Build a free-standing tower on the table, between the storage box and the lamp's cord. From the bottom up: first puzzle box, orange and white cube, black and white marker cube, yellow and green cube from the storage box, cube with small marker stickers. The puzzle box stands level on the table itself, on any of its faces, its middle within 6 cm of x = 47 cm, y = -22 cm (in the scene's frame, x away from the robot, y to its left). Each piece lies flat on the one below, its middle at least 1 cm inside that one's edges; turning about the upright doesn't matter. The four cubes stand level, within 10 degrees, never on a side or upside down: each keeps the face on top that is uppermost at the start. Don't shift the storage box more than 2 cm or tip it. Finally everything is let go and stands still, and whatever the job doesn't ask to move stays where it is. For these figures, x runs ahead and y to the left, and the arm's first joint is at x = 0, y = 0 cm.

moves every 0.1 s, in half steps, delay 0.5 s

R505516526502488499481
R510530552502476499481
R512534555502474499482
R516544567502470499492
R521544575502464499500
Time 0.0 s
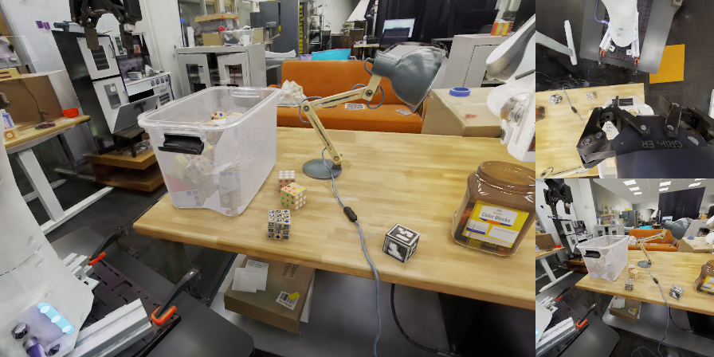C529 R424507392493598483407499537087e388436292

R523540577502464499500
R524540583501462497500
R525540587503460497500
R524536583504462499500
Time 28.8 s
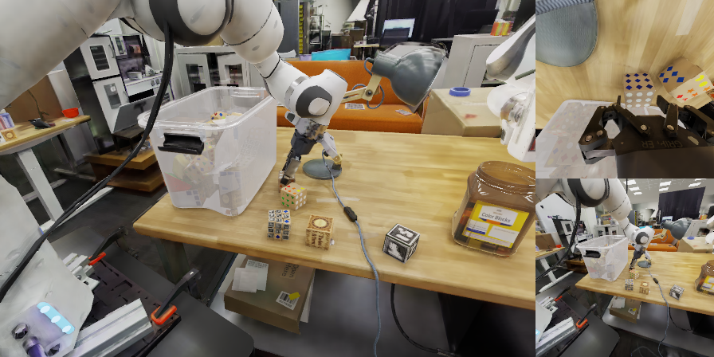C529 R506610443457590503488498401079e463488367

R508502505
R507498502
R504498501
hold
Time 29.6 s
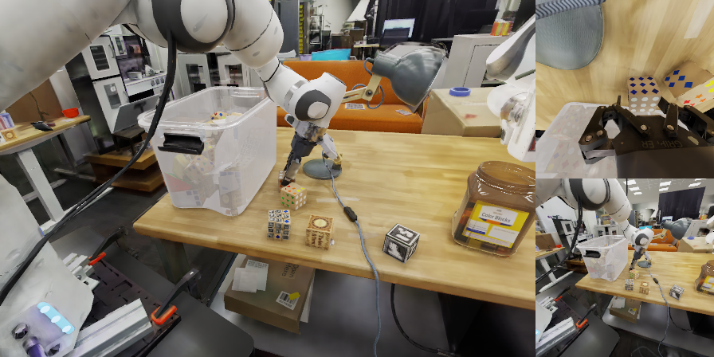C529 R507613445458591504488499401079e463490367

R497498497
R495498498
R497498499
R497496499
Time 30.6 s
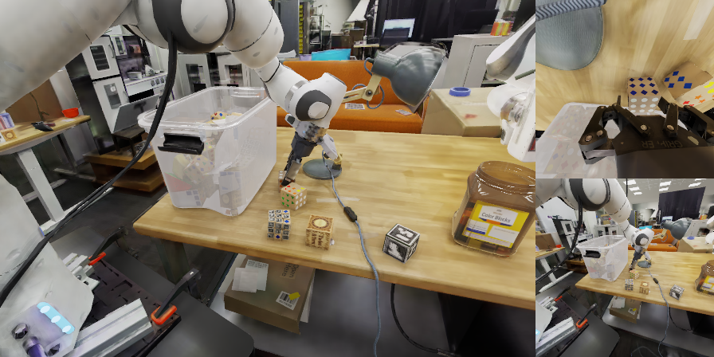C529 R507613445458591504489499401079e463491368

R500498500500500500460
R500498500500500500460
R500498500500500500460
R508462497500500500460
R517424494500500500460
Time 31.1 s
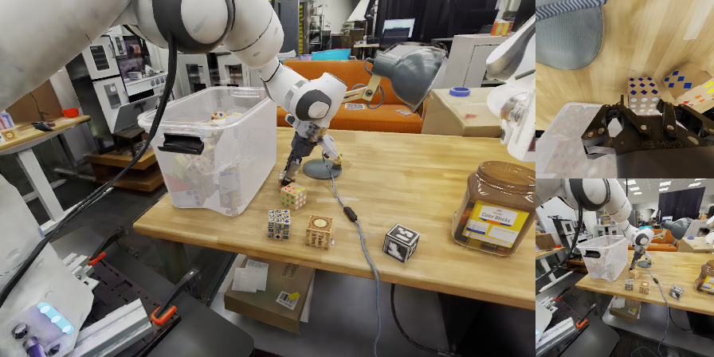C529 R507613445458591504489499401059e463491368

R530384476500504500490
R541356460500508500490
R545358424500512500490
R540372394500516500490
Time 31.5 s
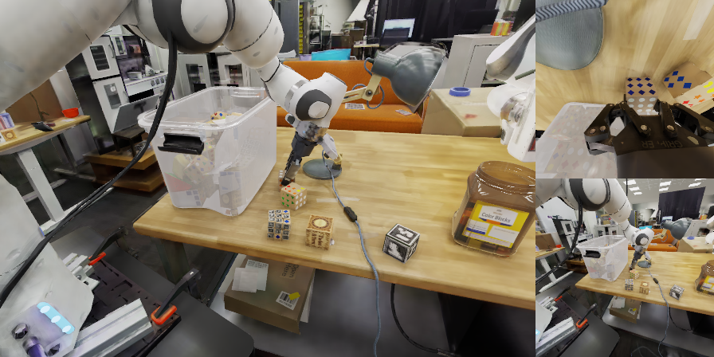C529 R507612445458591504489499401056e463489367

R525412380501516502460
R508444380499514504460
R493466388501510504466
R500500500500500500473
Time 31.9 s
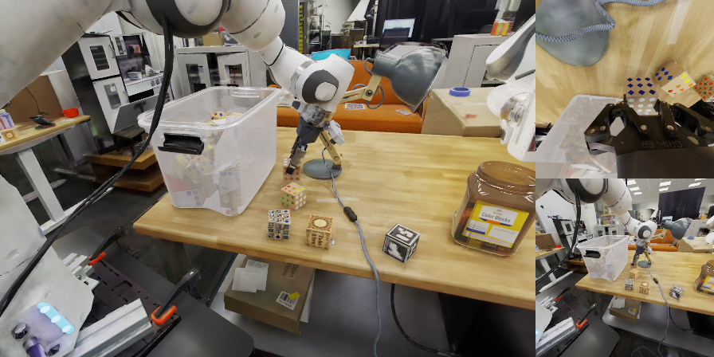C529 R515593441460591505487499401046e463481362

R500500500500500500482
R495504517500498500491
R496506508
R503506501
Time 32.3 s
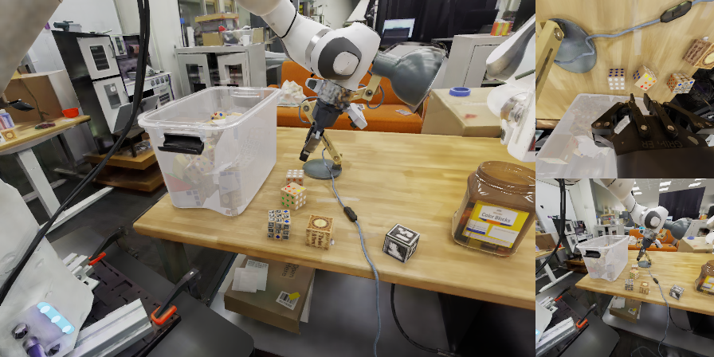C529 R522584426460591506481498402017e462472356

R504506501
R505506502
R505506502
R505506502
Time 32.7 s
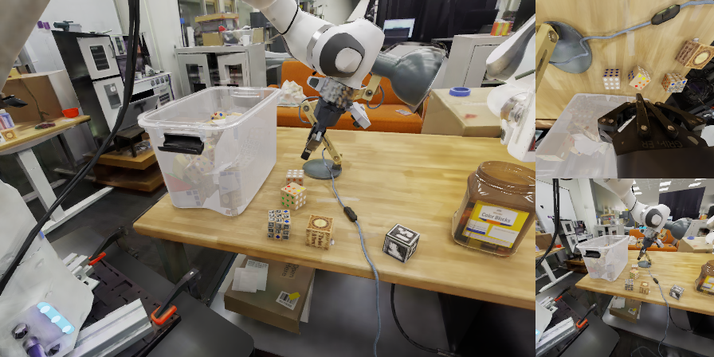C529 R521583426460591505482498402000e462470355

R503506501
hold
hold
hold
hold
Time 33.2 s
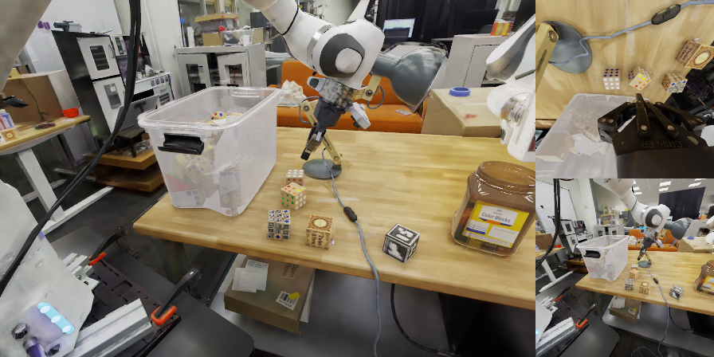C529 R521584426460591505482498402000e462471355

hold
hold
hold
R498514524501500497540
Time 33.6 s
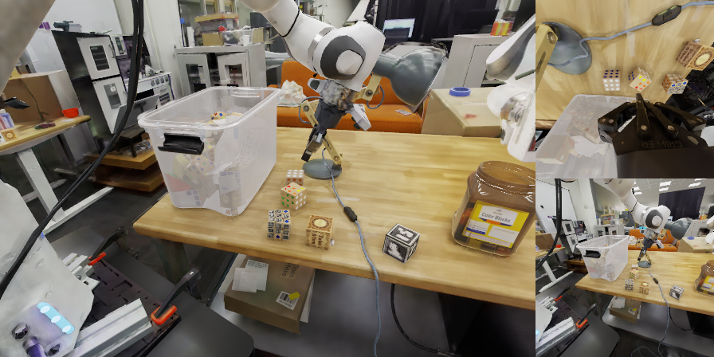C529 R522584426460591505482498402000e462472355

R500532547501500496540
R502548570501500491540
R506560581500498489540
R510560581500498487540
R512548564500500489540
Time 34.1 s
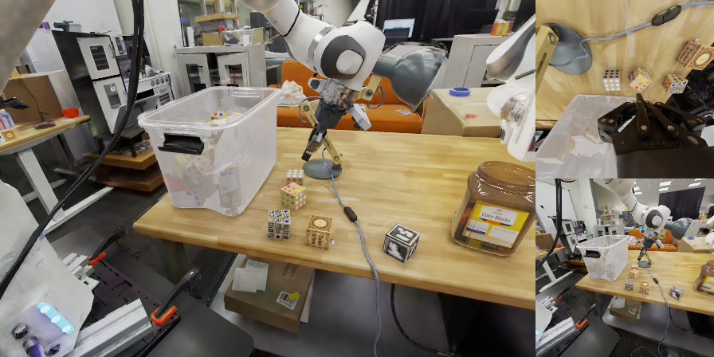C529 R522584426460591505482498402002e463473356

R514544550500500489538
R514540538501500491529
R512538532501500491521
R508534529501500491512
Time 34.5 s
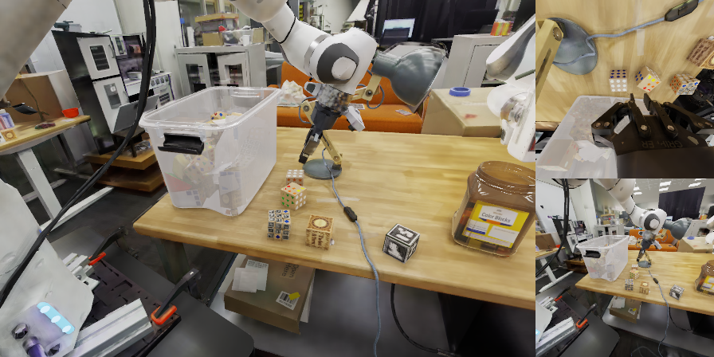C529 R520590435462592505482498402036e463477359

R508532527501500491500
R507528525501500491500
R506526523501500491500
R506524523501498491500
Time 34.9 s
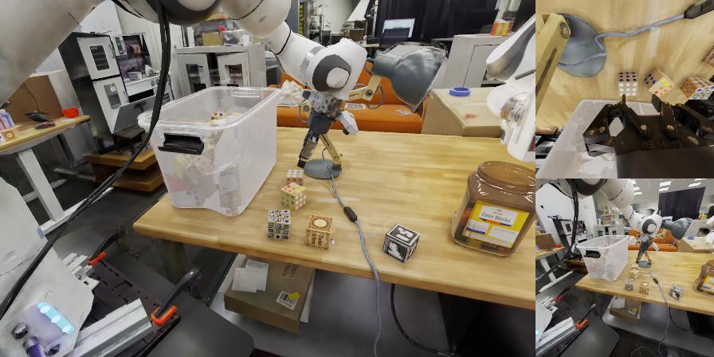C529 R520596440464593504482498402072e464483363

R506524521501498491500
R507520519502500493500
R506516517502500493500
R507512512502500493500
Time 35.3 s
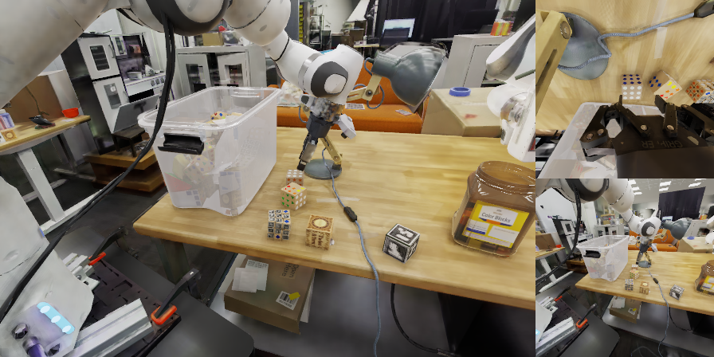C529 R520598442465593505482498402073e464485364

R509510512502500493500
R506508511
R506508511
R503508508
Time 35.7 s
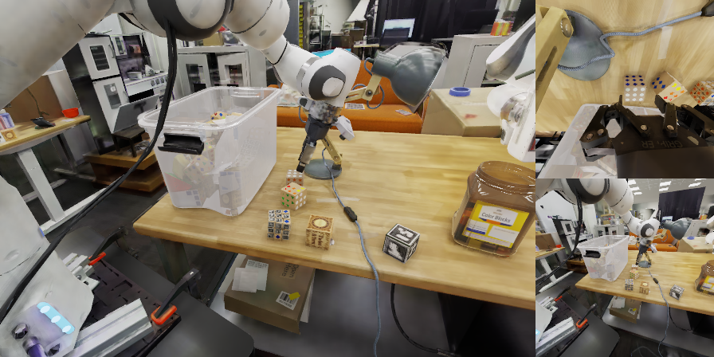C529 R520600444465594505483498402073e464487365

R503506503
R502504499
R503502497
hold
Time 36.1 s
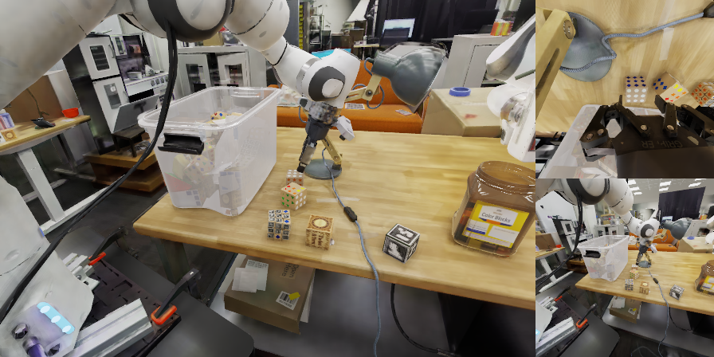C529 R520601445467594505483500402073e464487365

hold
hold
hold
hold
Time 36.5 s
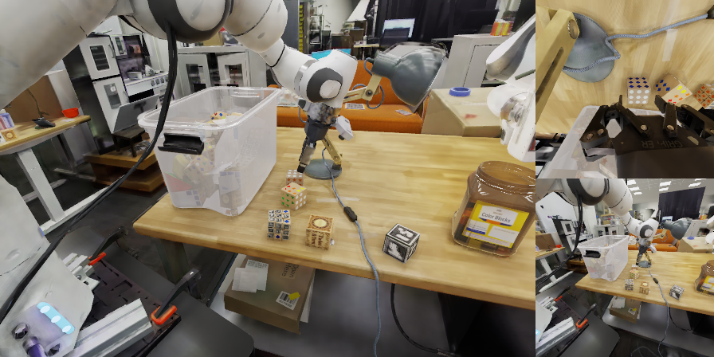C529 R521602445469595505483500401073e463487366

hold
hold
hold
R490518502
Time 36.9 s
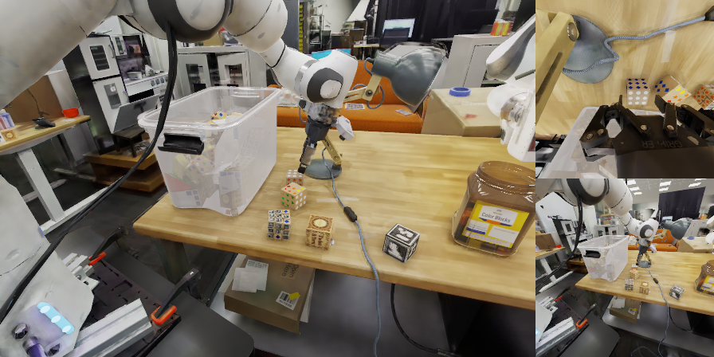C529 R521602445469595505483499401073e463488366

R482532502
R477544502
R477542502
R482538502
R485530501
R488524502
R488520502
R488520502
R488520502
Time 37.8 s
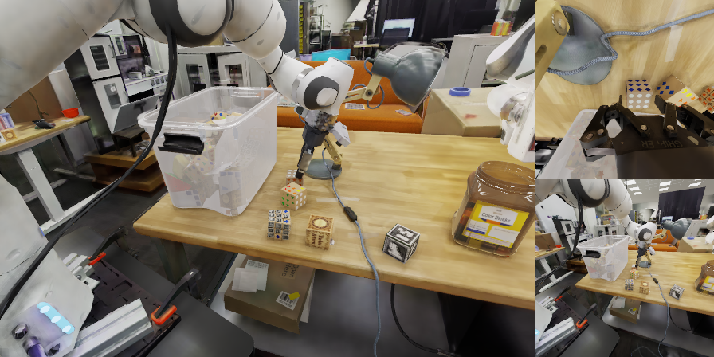C529 R519608445469595505483499401073e463489367

R488520502
R488514502
R491510503
R492504503
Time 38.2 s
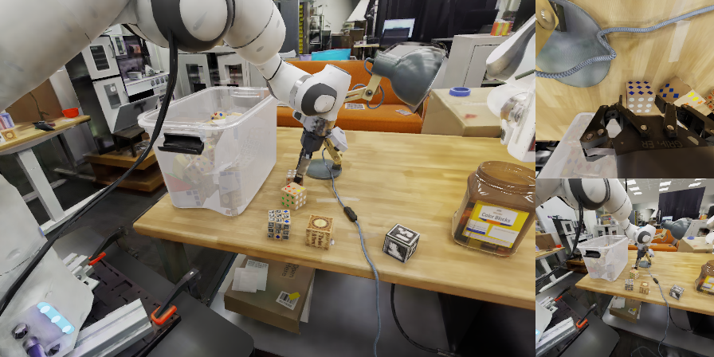C529 R518611445469595504483499401073e463491367

R492502503
R494502502
R494502502
R494500502
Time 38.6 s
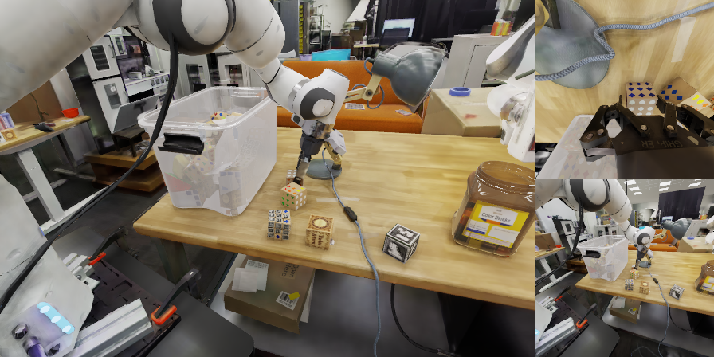C529 R517613445469595504483499401073e463492368

R494500502
R496500501
hold
hold
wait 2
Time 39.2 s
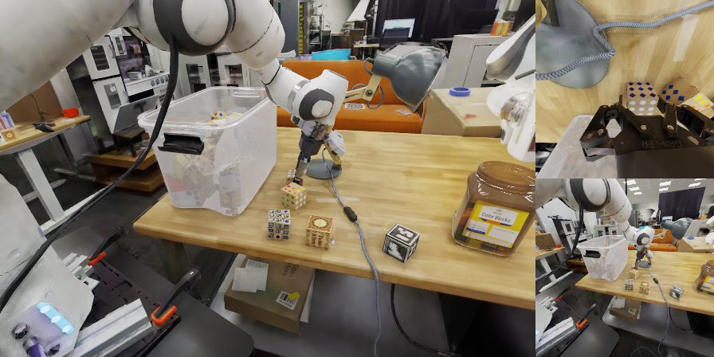C529 R516614446469595505483499401073e463492368

hold
hold
hold
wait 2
R499498498498500501460
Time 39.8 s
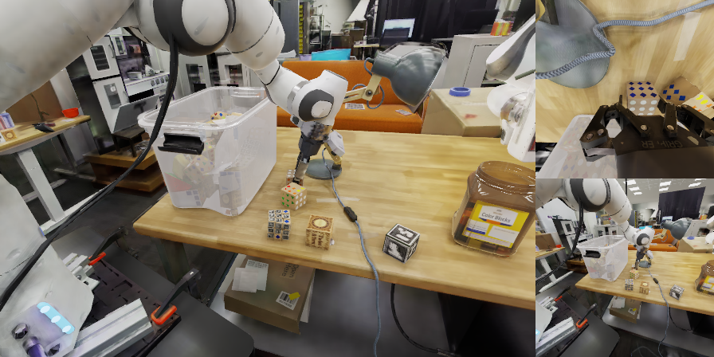C529 R516614446469595505483499401073e463492368

R499498498498500501460
R499498498498500501460
R499498498498500501460
R499498498498500501460
R499498498498500501460
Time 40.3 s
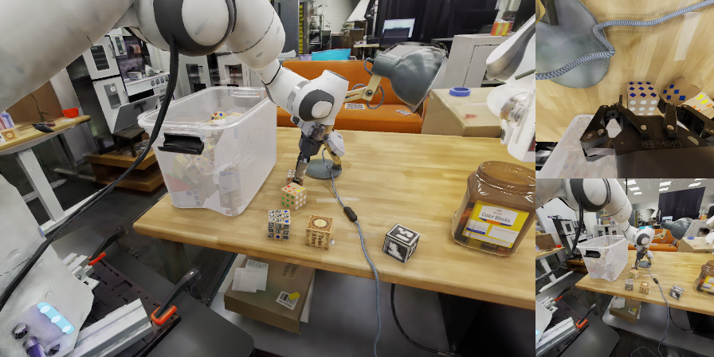C529 R516614446468595505483500402071e464492368

R499498498498500501460
hold
hold
hold
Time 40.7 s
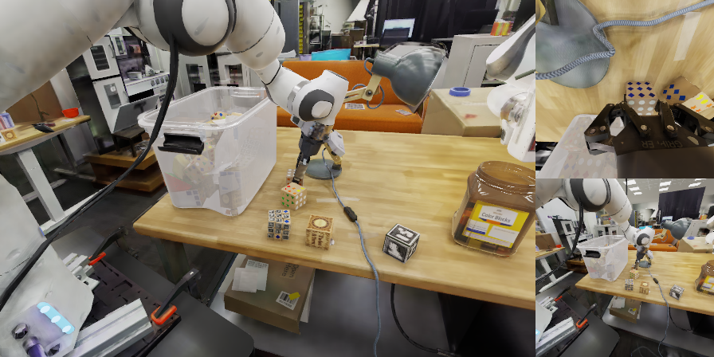C529 R516614446468595505483500402056e464492368

hold
hold
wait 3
R510462498
R518426496
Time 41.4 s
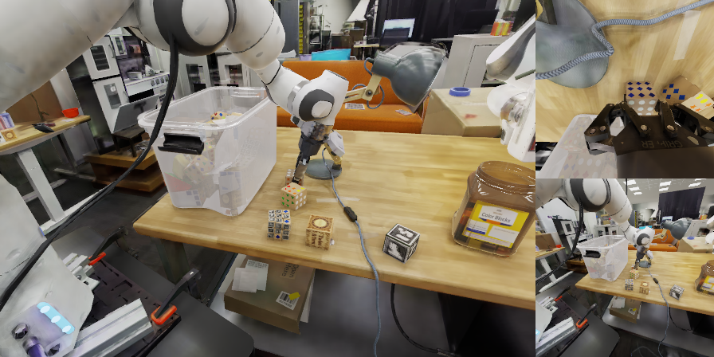C529 R516614445468595505482499402056e464492368

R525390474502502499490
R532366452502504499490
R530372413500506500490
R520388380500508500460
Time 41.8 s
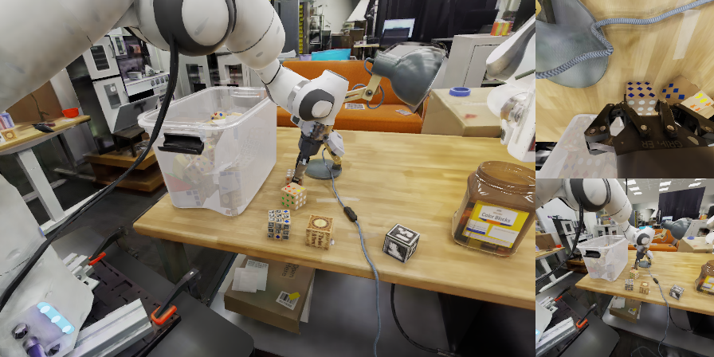C529 R516613445468594505482499402056e463490367

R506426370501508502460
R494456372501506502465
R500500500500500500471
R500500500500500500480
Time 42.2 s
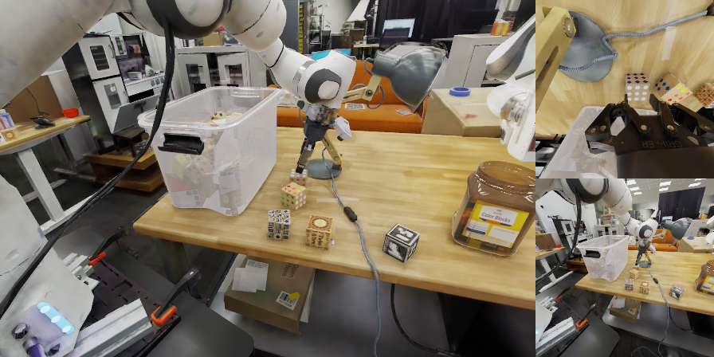C529 R523594441469595506480499402039e463481362

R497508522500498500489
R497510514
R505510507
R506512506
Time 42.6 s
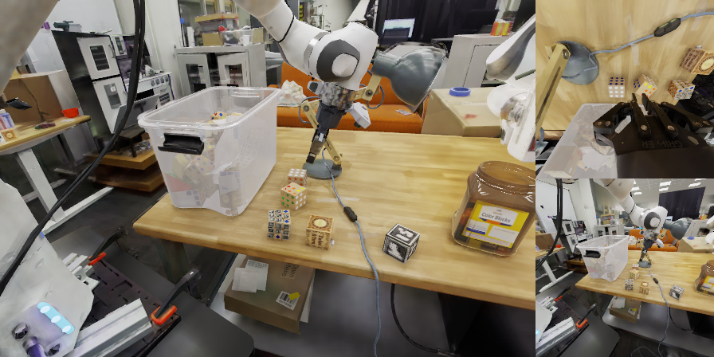C529 R527586427469595506475498403006e462472356

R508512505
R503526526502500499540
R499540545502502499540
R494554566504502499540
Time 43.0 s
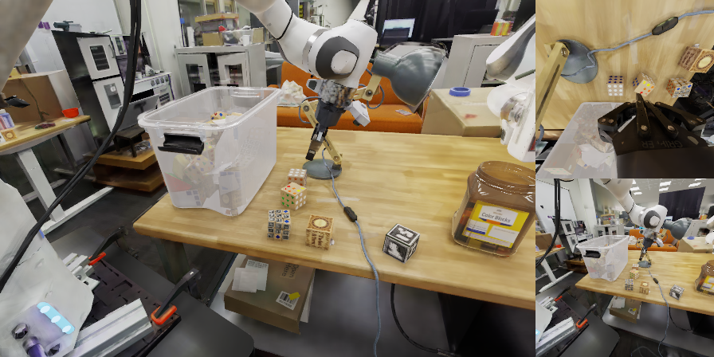C529 R525585429468595505476498403000e461471356

R492558577503502497540
R496554578505504496540
R503540561505504496540
R506536547505504496538
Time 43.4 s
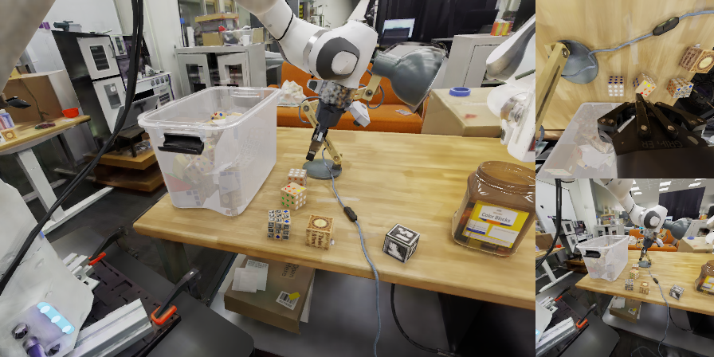C529 R525587430468595506476498403010e462473357

R507532538505504496529
R506532534505502496521
R505530532505502496512
R503528531505502496500
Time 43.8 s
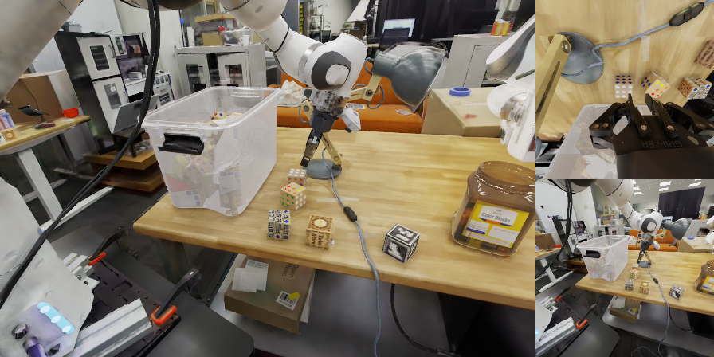C529 R522594439468595505475497403044e463479361

R504526528505502496500
R503524526505502496500
R503524526505502496500
R503522525505502496500
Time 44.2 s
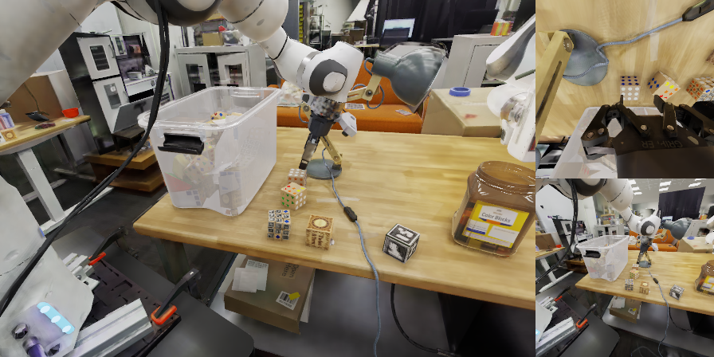C529 R522598442468595506475497403074e463483364

R504518522505502496500
R505512519505502496500
R506508517505502496500
R505506515505502496500
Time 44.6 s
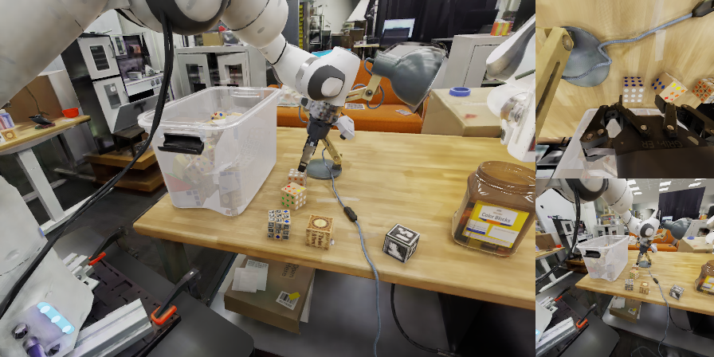C529 R522601444469595506474498403073e463486365

R505506515
R505506513
R503506509
R502506506
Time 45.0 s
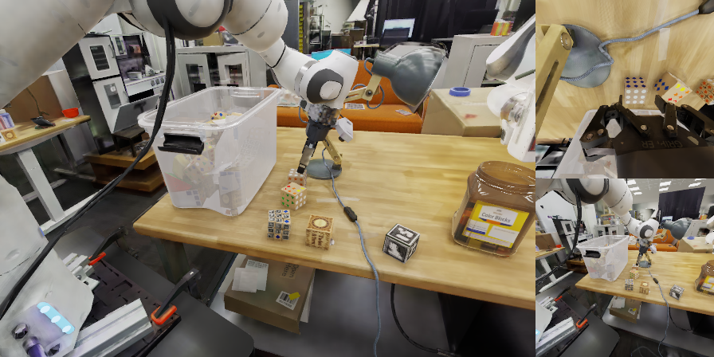C529 R521602444469595506474498403073e463487365

hold
hold
hold
hold
